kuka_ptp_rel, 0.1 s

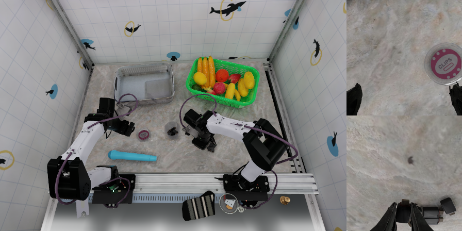R joints 48 92 54 -52 0 -7, 178 -116 41, -1 0 -100, 80 -60 0, 15. L joints -4 68 43 -43 9 19, 255 264 98, 37 -17 -91, -41 -91 0, 92. Camera -176 -29 971, 48 5 -87, 2 -100 -5

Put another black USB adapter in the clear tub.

R: PTP_REL {A1 1.17, A2 3.78, A3 6.72, A4 -2.50, A5 0.00, A6 3.91}
R: GRIP(0.0)
L: GRIP(92.0)
